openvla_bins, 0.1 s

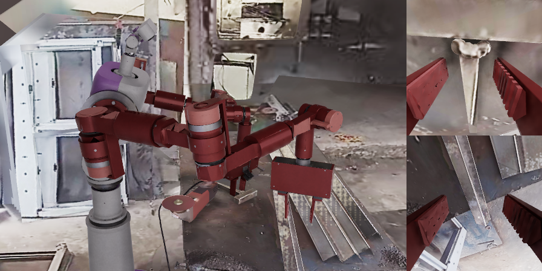R 268 222 1352, 0 94 34, 93 12 -34, 61. L 125 198 1769, -7 91 40, -68 25 -69, 46. Base. Head 0 54. Camera 816, 0 -94 -34

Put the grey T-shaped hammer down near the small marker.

128 128 128 128 128 128 164 127 130 129 128 128 128 2 128 128 128 128 128
